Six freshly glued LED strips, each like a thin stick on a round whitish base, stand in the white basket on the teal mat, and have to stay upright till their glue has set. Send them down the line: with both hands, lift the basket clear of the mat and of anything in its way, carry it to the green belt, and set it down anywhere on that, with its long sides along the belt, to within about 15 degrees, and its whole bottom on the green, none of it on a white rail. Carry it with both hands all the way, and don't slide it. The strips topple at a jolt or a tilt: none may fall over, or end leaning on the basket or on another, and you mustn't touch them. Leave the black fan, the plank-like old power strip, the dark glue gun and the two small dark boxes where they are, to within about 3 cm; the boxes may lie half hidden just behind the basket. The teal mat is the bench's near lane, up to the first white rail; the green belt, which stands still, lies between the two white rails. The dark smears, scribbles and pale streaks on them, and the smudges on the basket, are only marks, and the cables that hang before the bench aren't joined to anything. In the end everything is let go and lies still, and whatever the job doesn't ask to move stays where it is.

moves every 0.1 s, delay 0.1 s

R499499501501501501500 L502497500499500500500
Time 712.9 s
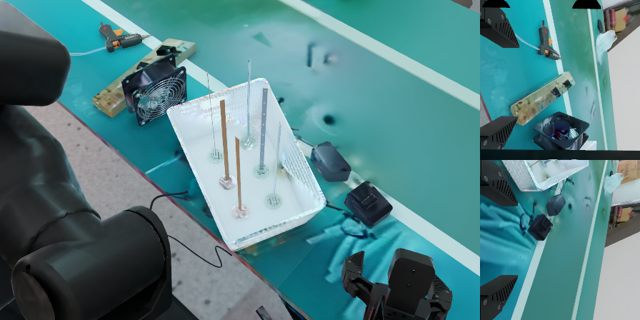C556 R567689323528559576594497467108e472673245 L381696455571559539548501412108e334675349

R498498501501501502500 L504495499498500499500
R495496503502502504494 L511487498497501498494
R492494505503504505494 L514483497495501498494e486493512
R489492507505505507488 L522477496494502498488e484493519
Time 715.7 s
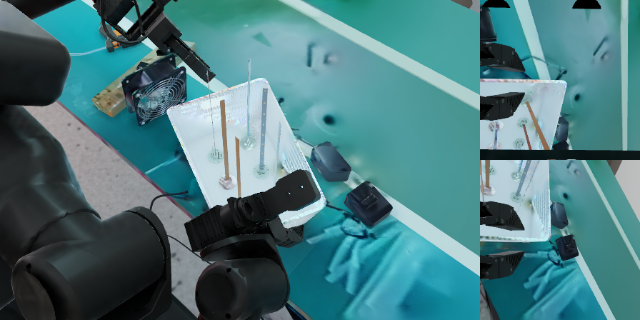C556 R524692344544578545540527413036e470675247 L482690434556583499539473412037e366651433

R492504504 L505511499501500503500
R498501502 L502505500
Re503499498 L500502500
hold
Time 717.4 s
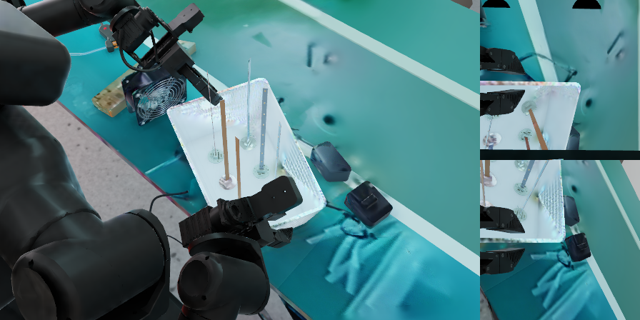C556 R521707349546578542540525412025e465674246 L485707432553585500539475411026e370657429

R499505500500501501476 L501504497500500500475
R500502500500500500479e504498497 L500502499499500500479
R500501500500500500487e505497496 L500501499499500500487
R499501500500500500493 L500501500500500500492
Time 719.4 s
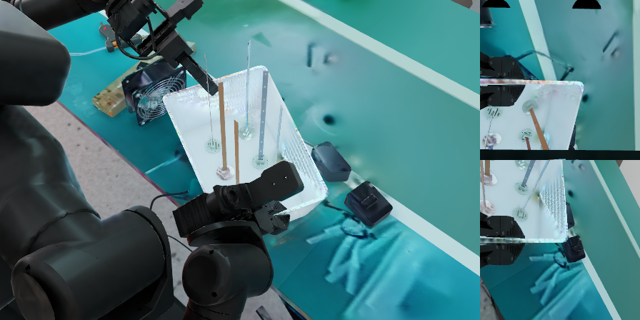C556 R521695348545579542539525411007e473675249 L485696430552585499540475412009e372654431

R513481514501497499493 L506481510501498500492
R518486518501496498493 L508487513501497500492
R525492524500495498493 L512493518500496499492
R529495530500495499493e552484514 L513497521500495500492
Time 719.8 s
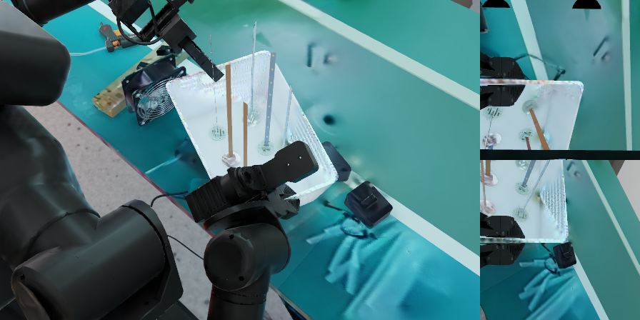C556 R526689354543579544542525413007e488674253 L487689435553585501542475413009e375651433

R536496537500494499493e558477517 L516498526500493500492
R540496541500492498493 L519497529500493499492
R545496547500491499493 L522498533500492499492
R548495551500491499493 L523497535500491500492
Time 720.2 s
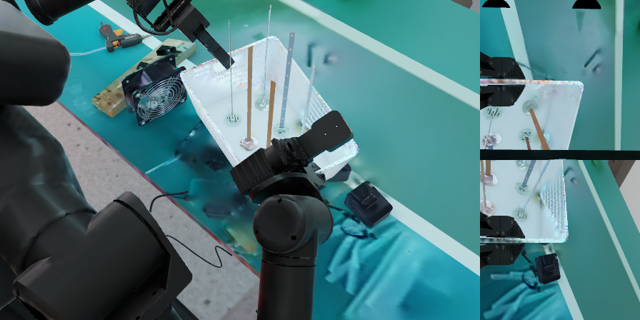C556 R542690371538579548552525418008e509666265 L495690447552585507551475418009e383649434

R551494554501491499493e542474543 L525496537500490500492
R552494556501491499493e537473548 L526496537500490499492
R552493556500491499493 L527496536500490499492
R551493557500491499493 L526496537500490500492
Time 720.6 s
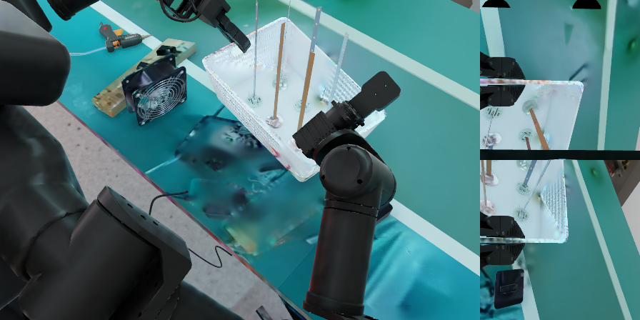C556 R562690393531579553562525426008e523657283 L505690462551585514562475426009e394645434

R548493555501492499493 L525495535500491500492
R544492552500492499492 L524496533500492499492
R539492546500493499492 L521497529500492499492e532483493
R535491541500494499492 L519496525500493500492e531482492
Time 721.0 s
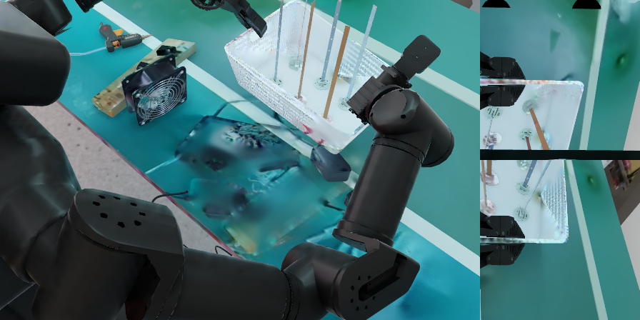C556 R579690414524579557571525435008e529644305 L515690475549585521571476434009e406639432

R529495534500496500492 L516498520499494500492
R524496529500497499492 L514500518500495499492
R518503522501497499492 L510507513500496499492
R513508516 L507511510
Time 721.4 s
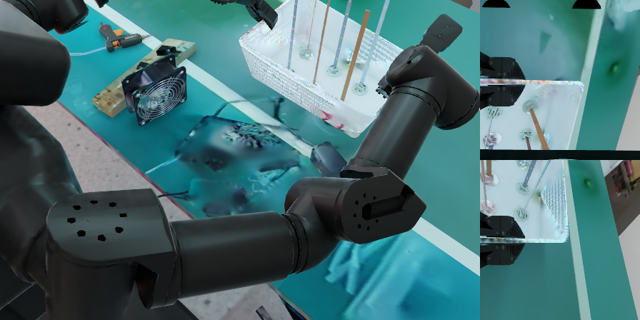C556 R589692425521578558575525439008e529632321 L520691482548585524575475439009e415634429

R508515509 L504517506
R505517506 L502519504
R503520503 L501522501
R502521501 L500523499
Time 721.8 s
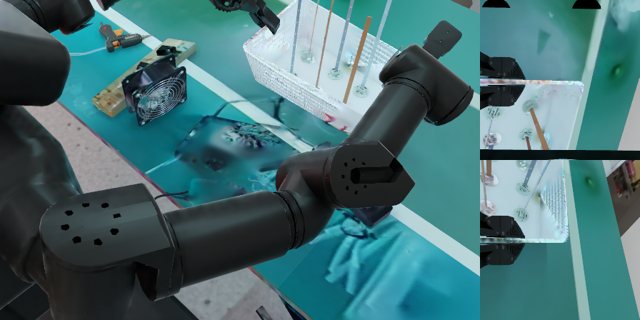C556 R590698427520578559576526440007e526629327 L521698484548585524575475439009e419633427

R502519500 L500521499
R502517500 L500519499
R502511501 L500513500
R501508501 L500509500
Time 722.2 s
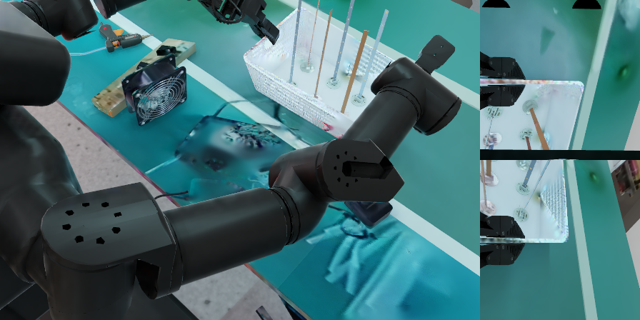C556 R590706427520578559575526440007e524631330 L521706483547585524575475439009e420635426

R502503501 L500505500
R502502501e496498507 L500503500
R503500502e496497507 L501502500
R503500502e496497507 L501502501
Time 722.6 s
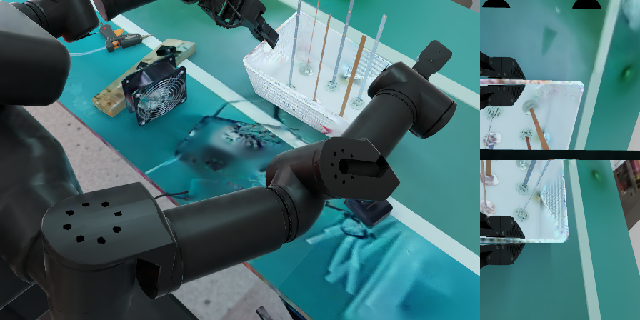C556 R590709427520578559575526440007e523631331 L521709483547585524576475439009e421636425

R503499501 L501502500
R502500501 L501501500
R502502501e497498506 L501502500
R502503500e496497507 L501503500
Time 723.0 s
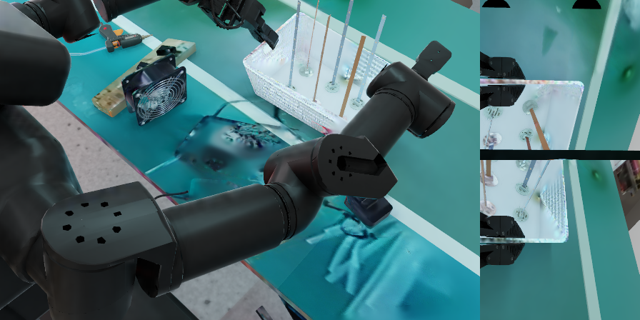C556 R590709428520578559575526440007e523631332 L521710484548585524575475439009e421636425

R502502500 L500502499
R500500500500500500493 L500500500
hold
R500495500
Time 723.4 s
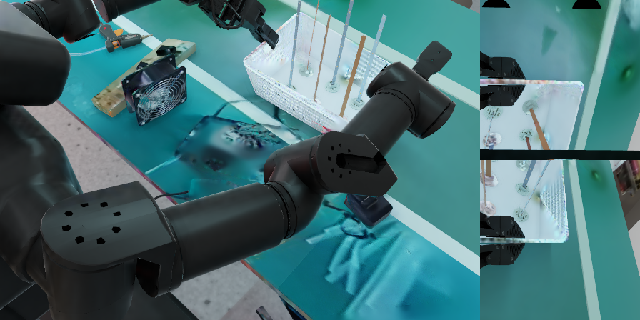C556 R590709428520578559576526440007e523631332 L521710484548585524575475439009e421635424

R500495500
R501496501
R501497502
R501496502
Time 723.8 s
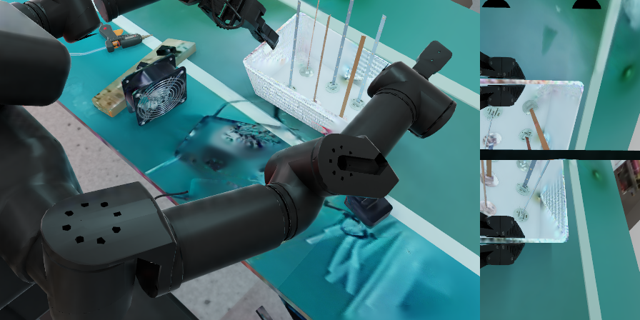C556 R590709427520579558575526439007e523631331 L521710483548585524575475439009e421635424

R501496502
R501496502
R501496502
R501497501
R501498501
hold
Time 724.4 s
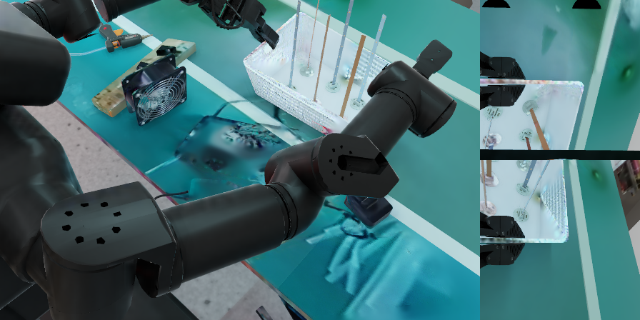C556 R590709427520579558575525440007e523631331 L522709484548585524575475439009e421635424

R500500501500500500529 L499501500500500500528
R500500501500500500529 L499501500500500500528
R500500500500500500524 L501500499500500500524
R500504497499500500510 L502499498500500499510
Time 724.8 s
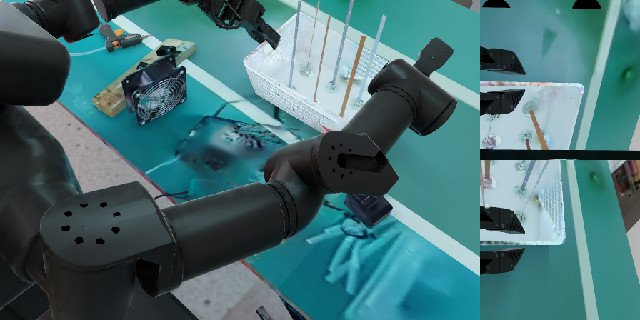C556 R590707428520578559576526440029e523630332 L521710484547585524576475439030e421636425

R501504497 L502499499
R501503497 Le501498500
Re501502498
hold
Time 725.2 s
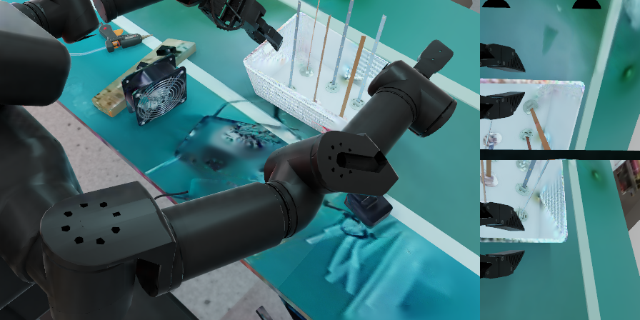C556 R591708427520578559576525440035e523631331 L521710483548585524575475439036e419637425

R497494495 L495492498
R495487490 L491485494
R496473480 L485474487
R494465474 L481465481
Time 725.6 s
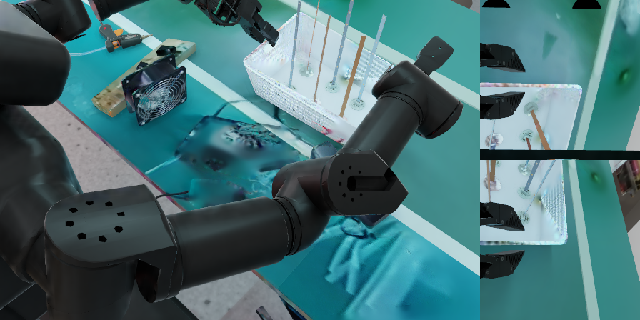C556 R588703424520579558575526439035e527634322 L517704482546585525577476440036e412640429

R495459472 L479461481
R495460471 L479462480
R497468477 L484471484e484512501
R500476483 L489479487e492510498
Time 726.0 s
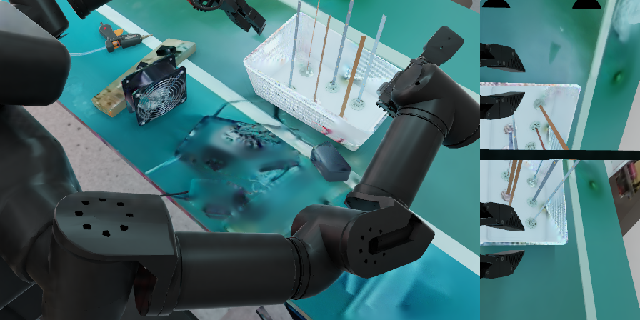C556 R585690414519579558576526440035e532637310 L508690478547585525576476440036e401644432

R501488491 L496491490
R503495496 L500498494
R503500498 L501503495
R503499498 L501502495
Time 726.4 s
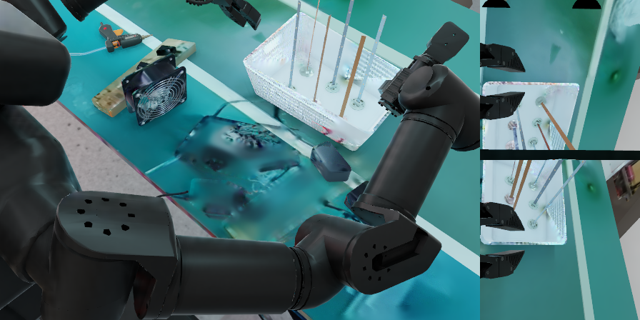C556 R584686412519579559576526440035e532637306 L506686476548584525576475440036e399647432

R504499498 L501502495
R504499498 L500502497
R503499499 L500502498
hold
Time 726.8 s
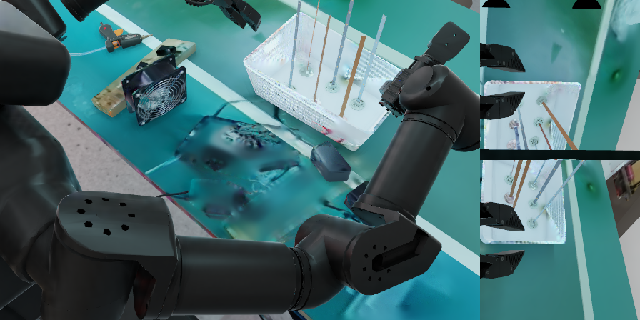C556 R585685411520578559576526440035e532637306 L506687475548584524576475439036e399647432

hold
hold
hold
hold
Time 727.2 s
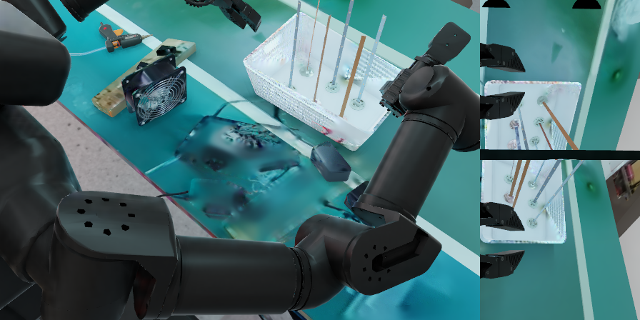C556 R585686411520578559576526440035e532637306 L506687475548584524575475439036e399647432

hold
hold
hold
hold
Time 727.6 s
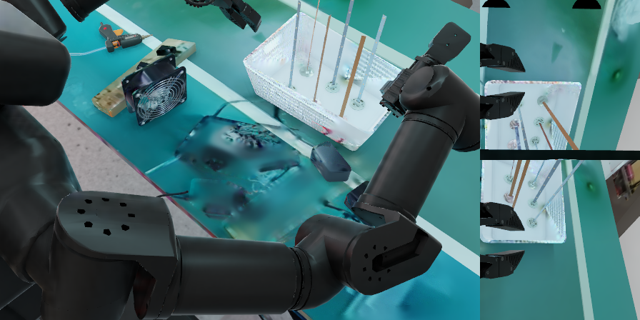C556 R585685411520578559576526440035e532637306 L506687475548584524575475439036e399647432

hold
hold
hold
hold
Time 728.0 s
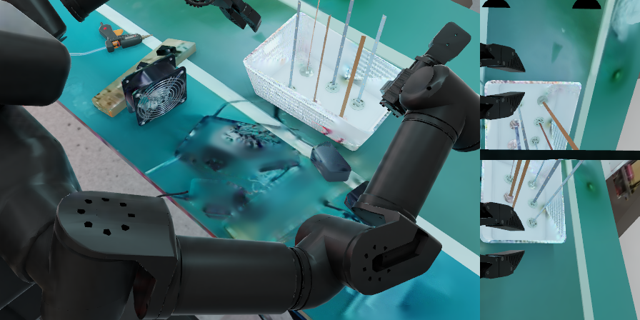C556 R585685411520578559576526440035e533637306 L506687475548584524575475439036e399647432

done
